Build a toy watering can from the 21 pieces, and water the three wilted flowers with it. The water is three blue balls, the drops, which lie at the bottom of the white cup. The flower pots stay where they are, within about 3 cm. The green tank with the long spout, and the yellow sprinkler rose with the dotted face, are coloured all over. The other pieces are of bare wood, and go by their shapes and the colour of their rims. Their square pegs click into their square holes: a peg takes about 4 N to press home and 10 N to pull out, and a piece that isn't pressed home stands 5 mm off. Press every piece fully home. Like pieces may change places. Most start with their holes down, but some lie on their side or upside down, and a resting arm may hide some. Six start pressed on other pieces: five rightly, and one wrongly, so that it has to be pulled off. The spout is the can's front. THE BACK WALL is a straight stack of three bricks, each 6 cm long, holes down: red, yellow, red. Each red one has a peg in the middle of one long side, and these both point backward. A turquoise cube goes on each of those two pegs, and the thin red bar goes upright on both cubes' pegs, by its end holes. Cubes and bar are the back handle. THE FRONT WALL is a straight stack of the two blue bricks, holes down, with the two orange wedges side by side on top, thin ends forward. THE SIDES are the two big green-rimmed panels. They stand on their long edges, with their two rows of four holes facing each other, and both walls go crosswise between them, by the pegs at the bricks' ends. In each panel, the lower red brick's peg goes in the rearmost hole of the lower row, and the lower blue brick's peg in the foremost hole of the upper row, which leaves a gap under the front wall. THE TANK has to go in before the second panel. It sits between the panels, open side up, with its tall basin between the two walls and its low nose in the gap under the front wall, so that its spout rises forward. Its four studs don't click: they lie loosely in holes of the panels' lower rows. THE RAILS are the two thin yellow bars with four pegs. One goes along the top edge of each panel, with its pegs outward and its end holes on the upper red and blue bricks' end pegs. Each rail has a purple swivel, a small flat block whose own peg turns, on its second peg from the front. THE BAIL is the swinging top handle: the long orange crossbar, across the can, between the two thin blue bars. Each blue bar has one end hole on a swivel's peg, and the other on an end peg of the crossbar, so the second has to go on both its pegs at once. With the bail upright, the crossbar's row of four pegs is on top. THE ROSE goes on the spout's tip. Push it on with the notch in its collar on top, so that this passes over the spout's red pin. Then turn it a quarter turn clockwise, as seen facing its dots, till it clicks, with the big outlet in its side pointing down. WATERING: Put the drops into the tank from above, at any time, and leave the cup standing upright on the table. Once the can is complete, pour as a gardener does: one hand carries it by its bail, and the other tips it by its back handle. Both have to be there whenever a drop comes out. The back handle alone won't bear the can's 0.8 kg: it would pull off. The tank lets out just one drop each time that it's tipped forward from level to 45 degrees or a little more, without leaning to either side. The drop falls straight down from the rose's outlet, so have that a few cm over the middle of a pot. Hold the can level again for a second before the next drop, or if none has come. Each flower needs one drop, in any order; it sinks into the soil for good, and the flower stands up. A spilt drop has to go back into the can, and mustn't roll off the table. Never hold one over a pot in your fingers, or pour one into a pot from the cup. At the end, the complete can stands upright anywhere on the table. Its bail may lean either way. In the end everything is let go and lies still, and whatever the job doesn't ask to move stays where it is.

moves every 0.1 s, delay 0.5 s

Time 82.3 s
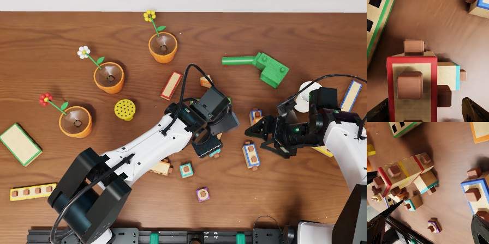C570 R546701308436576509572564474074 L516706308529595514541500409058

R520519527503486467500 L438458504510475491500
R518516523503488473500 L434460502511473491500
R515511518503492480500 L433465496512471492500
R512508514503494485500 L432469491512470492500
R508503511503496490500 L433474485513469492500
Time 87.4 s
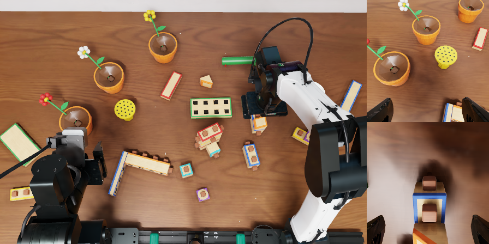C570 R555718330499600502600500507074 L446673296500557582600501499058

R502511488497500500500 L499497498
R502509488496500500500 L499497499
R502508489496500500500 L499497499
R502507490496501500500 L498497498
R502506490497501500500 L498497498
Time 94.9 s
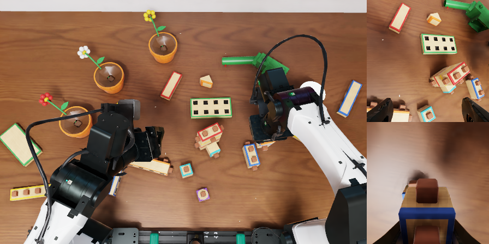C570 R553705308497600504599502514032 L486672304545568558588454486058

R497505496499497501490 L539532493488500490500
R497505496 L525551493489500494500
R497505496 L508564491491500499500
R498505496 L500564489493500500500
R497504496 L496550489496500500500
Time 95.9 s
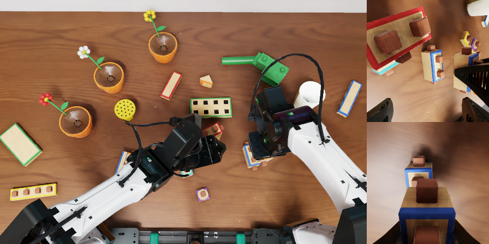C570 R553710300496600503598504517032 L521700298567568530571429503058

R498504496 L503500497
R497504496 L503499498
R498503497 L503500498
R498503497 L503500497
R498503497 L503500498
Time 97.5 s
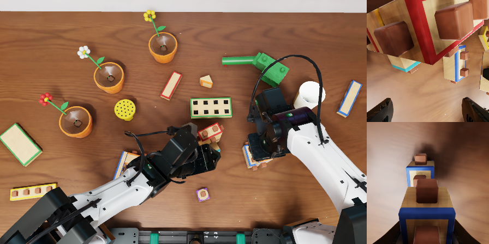C570 R552710299496600502598504518032 L520707296567569529571430503058

hold
hold
R499504500501499500490
R498508500501498500490
R497510501
R496511501501499500490
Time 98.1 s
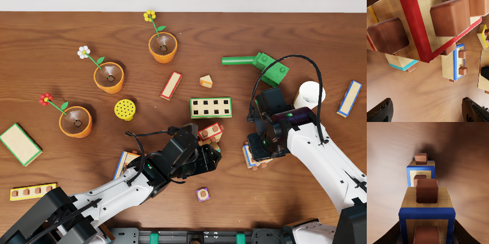C570 R552710299495600502598504519032 L520707296568568528570429503058

R497511501
R498510499
R499508499
R500506500
R501505499
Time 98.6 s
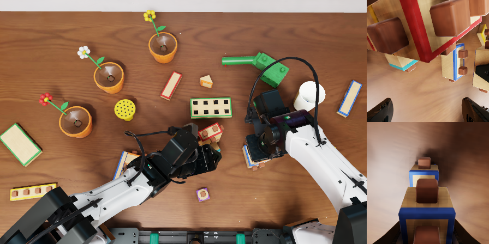C570 R551712300494600504598505521032 L520707296568568528570429503058

R501504499
R501504499
R501504499
R501504499
R501504499
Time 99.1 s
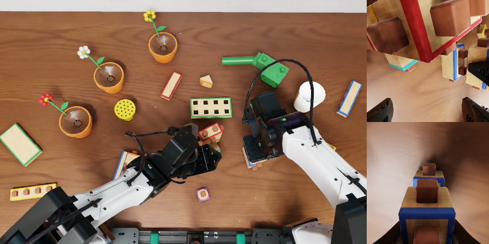C570 R550715301494600505597505523032 L520707296568568528570429503058

R501504499
R501503499
hold
hold
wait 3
R500500501
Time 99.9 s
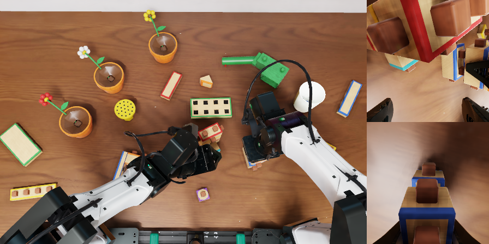C570 R550716300494600504597505522032 L520707295568568528570429503058

hold
hold
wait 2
R500501501
R500502500499500500490
R500504499
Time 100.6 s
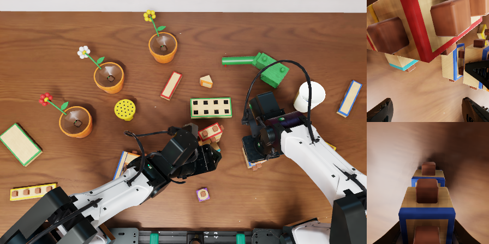C570 R550716300495600503598505521032 L520707295568568528570429503058

R500504498498500500490
R501504498498500499490
R501505497
R500504497498500500490
R499504496
R500503496
R500503496
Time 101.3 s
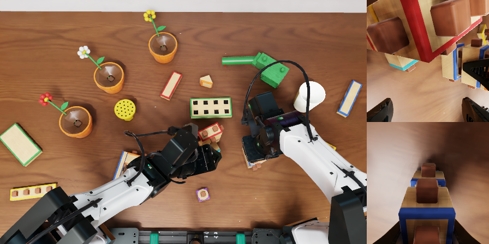C570 R550717300495600502598504521032 L520707295568568528570429503058

R500503496
R500503496
R500503497
R500503496
R500503496
R500503497
R500503497
R500503497
R500503496
R500503496
R500502497
R500502497
R500502497
R500502497
R500502497
R500502497
R500502497
R500502497
R500502497
R500502497
R500502497
R500502497
R502505494496500497490
R503509492494500494490
R503510493494500493490
R503510493493500492490
R505512491493500494490
R507515487492500495490
R509518483491500495490
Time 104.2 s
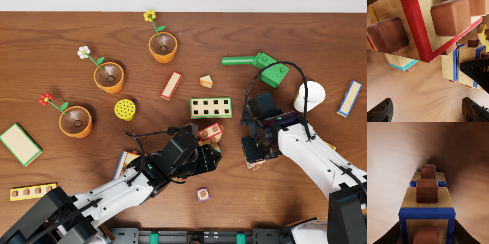C570 R550718300496600501598504521032 L520707295568568528570429503058

R510521480490500494490
R511521479490500494490
R512522477489500493490
R511522477489500494490
R511521477489500494490
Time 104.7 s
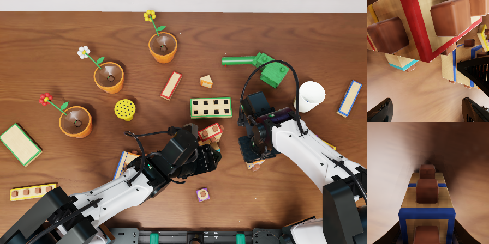C570 R550719300501600499598499521032 L520707295568568528570429503058

R511521477489500494490
R511521477489500494490
R506513488493500496490
R501504498498500499490
R498498505501500501490
R496494508503500501490
R498496506
R499498504501500500490
R499498503
R499498504
R499498504
R499498504
R499498504
R499498504
R499498504
R499498504
R498495506502500501490
R497492509504500501490
R496490510504500501490
R496489511505500501490
R497493508503500501490
R499497504501500500490
R499497504
R499497505
R498497505
R498497505
R499497505
R499497505
R498497505
R498497505
R497489510504500501490 L498497502501499501500
R495481516506501502490 L495495505502499501500
R498475517507504502490 L486487513506498502500
R501470518507507502490 L478479519511497503500
R511468517507518502490 L465466529518496505500
R519465518508527502490 L456460533522496508500
R531471513508541502490 L445457534525495511500
R538477507507550501490 L440454533527495514500
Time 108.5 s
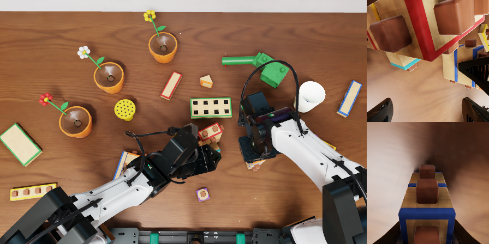C570 R550718300501600498598499520032 L519708295566570528572430504058

R543482502506558500490 L436453527527495517500
R545486497504563500490 L433452522527495519500
R544487494504565499490 L431451515527495522500
R543488493504566499490 L430450510526495524500
R541488490504566498490 L430451500525495527500
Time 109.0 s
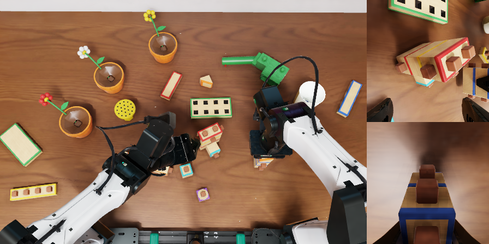C570 R557713299501600496600499491032 L503697304559568543576435498058

R540489488504567498490 L429454493523495529500
R538490485504566497490 L434458485520494530500
R537491484504566497490 L439462480517494530500
R532493484503560497490 L451467480514495527500
R528495485503555496490 L459473482511496524500
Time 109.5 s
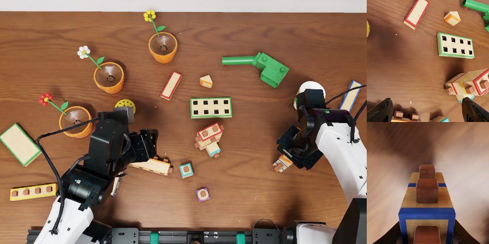C570 R572711294498600495563497422032 L475686307537566565590456494058

R522500489503542496490 L473477487508498518500
R518504493504533496490 L482480491506499513500
R514506498504521496490 L489481496505500509500
R511507501504513496490 L492482498505499507500
R509505503504508496490 L494483498505499505500
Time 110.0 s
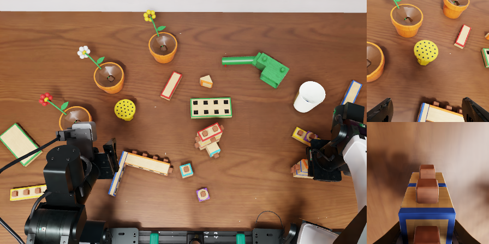C570 R585712286496600495479494402032 L450677298508560579599489498058

R509505503503505497490 L495484498505499504500
R509504503502504497490 L496484498504499503500
R508503503502503497490 L496485499504499503500
R508503503502502497490 L496485499504499503500
R508504502502502497490 L496485499504499503500
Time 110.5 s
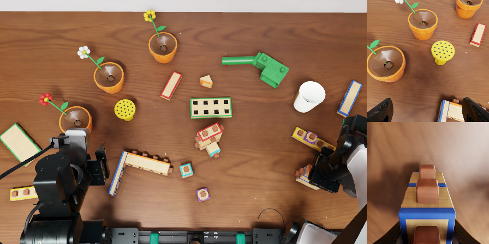C570 R587718283496600496454495411032 L446676296502559580600498499058

R508504502502502497490 L496484499504499503500
R508504502501501497490 L496485499504499503500
R508504502501501498490 L497487499504499503500
R508504502501502498490 L497490499503499502500
R508504502501501497490 L497490499503499502500
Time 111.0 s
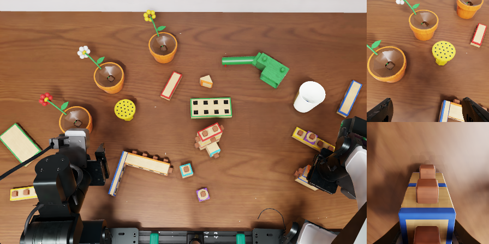C570 R587719283496600497452495412032 L446676296502559581600499498058

R508504502501501497490 L497490499503499502500
R508504502501501498490 L498490499503500502500
R508504502501501498490 L497490499503499502500
R508504502501501497490 L498490499
R508504502501501497490 L498490499
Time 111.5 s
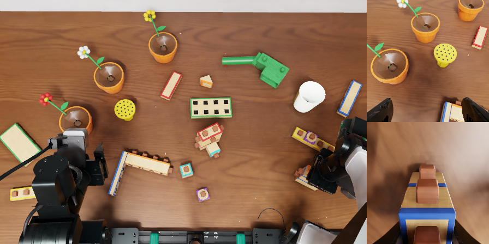C570 R587719283496600497452495412032 L446674296501558581600500499058

R508504502501501498490 L497490499
R508504502501502498490 L498490499
R508504502501501497490 L498490499
R508504502501501497490 L498490499
R508504502501502498490 L498490499
R508504502501501498490 L498490499
R508504502501501497490 L498490499
R508504502501501497490 L498490499
R508504502501502498490 L498490499
R508504502501502498490 L498492499
R508504502501501497490 L499495499
R508504502501501497490 L499498499
R508504502501501498490
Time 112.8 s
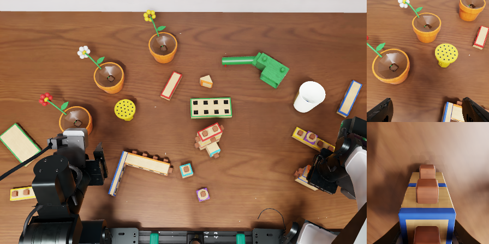C570 R587719283496600497452495412032 L446674296500558582600500500058

R508504502501501498490
R508504502501501497490
R508504502501501497520
R508504502501502497520
R508503502501502498517
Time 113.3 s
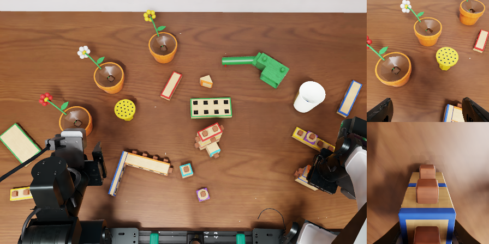C570 R587719283496600497452495412032 L445672296499556583600501500058

R508497502502501497500
R509495504502501497500
R509495504502501497500
R511489509504501496500
R514483514506501495500
R514479514507501495500
R514475515507501494500
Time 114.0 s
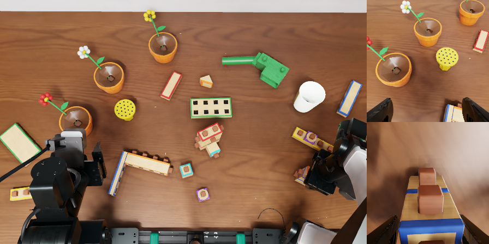C570 R587721283495600496452494412051 L445672296499556583600502500058

R513470511507501495500
R514465511507501495500
R518457508507501494500
R521451505507500494500
R525445497508498494500
R527441491508496493500
R525447493509490492500
R522455498510483490500
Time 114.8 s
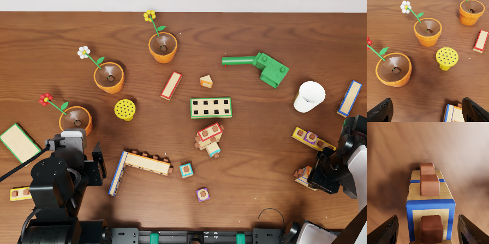C570 R588714283495600496451494413051 L445672296499556583600502500058

R514473514510472489525
R507485527511463488524
R497494545513455486511
R488500557514450484500
R474504558513448484500
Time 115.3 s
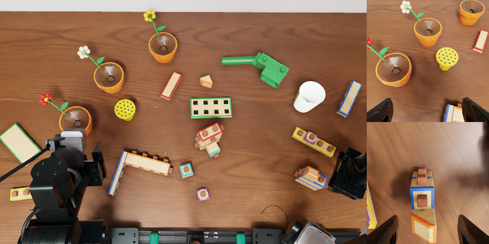C570 R593698278496600499452497412051 L445672296499556583600502500058

R467506555512448484500
R463502553513450484500
R461498552514452483500
R459493552514455483500
R459490553514457482500
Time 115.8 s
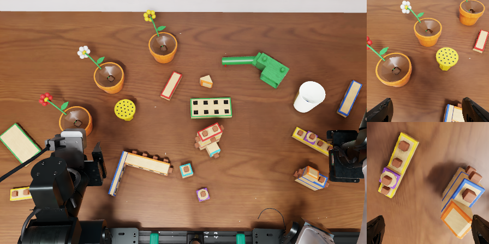C570 R591697295505598518503518402075 L445672296499556583600502500058

R460487555515460482500
R459479561517462481500
R455473563520464482500
R452472561521465482500
R448475555521467483500
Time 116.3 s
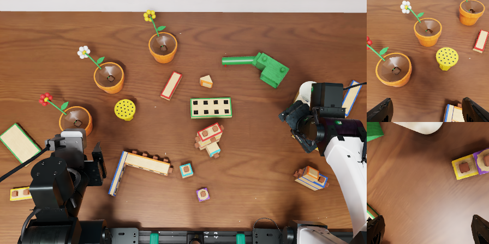C570 R570702320499591541570530435075 L445672296499556583600502500058

R445476552521468483500
R443479545521470483500
R442481541521472484500
R450491531519477486500
R458500524518481488500
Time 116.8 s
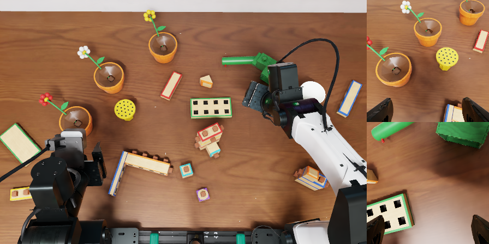C570 R548701343489582556596524484075 L445672296499556583600502500058

R475514512514487490500
R488526502510491492500
R502534495505496493500
R507533494503499494500
R506520500504500496500
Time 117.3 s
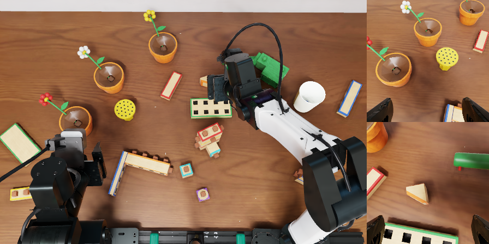C570 R525703355477572565597511522075 L445672296499556583600502500058

R504509504504501497500
R503499508504501498500
R502494509504501498500
R502491510504501498500
R502490510505501498500
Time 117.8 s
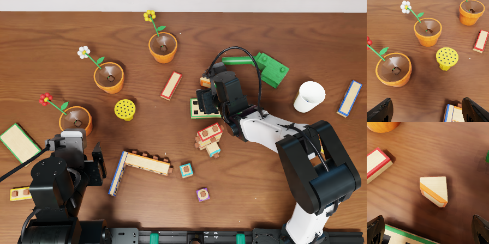C570 R520719353474569568594503533075 L445672296499556583600502500058

R502489510505501499500
R502488510505501499500
R502489509504501499500
R502489509504501499500
R502489509504501499500
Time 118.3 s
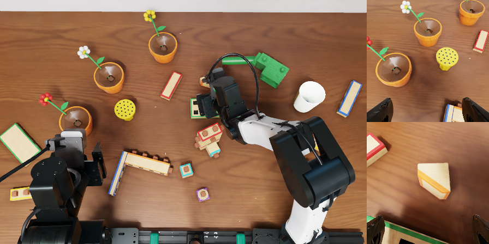C570 R520721353474569567594502534075 L445672296499556583600502500058

R502489509504501499500
R502489509505501499500
R502489509504501499500
R502490508504501499500
R501490508503501499500
R501490508503501499500
R501490508503501500500
R500490508503501500500
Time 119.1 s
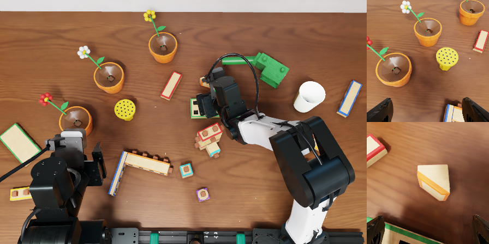C570 R520721353474569568594502534075 L445672296499556583600502500058

R500490507503501500500
R501490508503501500500
R501490508503501500500
R500490508503501500500
R500490508503501500500
R500490508503501500500
R500490508503501500500
R500490508503501500500
R500491507503501500500
R501493505
R501495503
R501495503
R500495503
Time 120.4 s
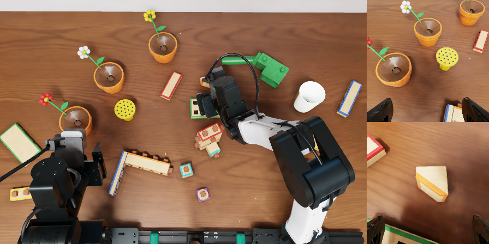C570 R520721354475568569594501534075 L445672296499556583600502500058

R500496504
R499496506
R498499511
R497502515500499500500
R497508516
R496512516
R497514516
